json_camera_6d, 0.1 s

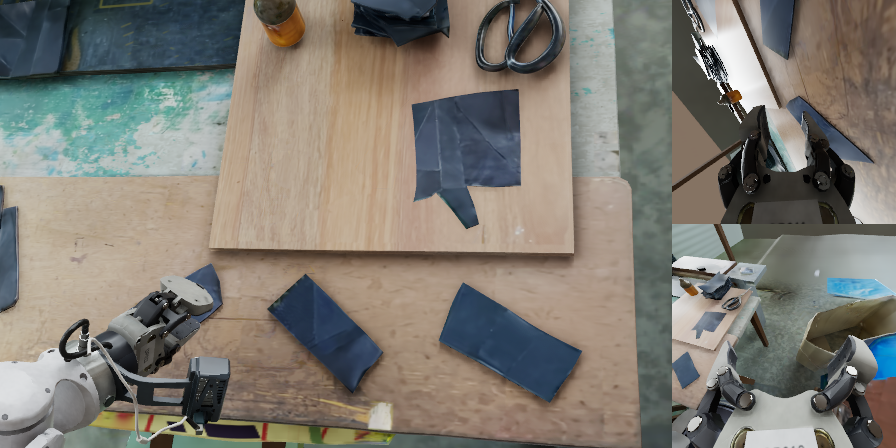R 511 -56 557, -8 -77 63, 96 -23 -15, 126. L -158 94 920, 56 -35 75, -22 81 55, 45. Camera 885, -23 -35 -91
{"right": {"position": [0.511, -0.056, 0.557], "rotation": [-0.255, -0.598, -0.760, 0.963, -0.225, -0.146], "gripper": 0.126}, "left": {"position": [-0.158, 0.094, 0.920], "rotation": [0.797, 0.470, -0.380, -0.218, 0.809, 0.545], "gripper": 0.045}}

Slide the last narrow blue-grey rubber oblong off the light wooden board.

{"right": {"position": [0.511, -0.056, 0.557], "rotation": [-0.255, -0.598, -0.760, 0.963, -0.225, -0.146], "gripper": 0.126}, "left": {"position": [-0.167, 0.082, 0.924], "rotation": [0.792, 0.480, -0.377, -0.251, 0.819, 0.516], "gripper": 0.045}}
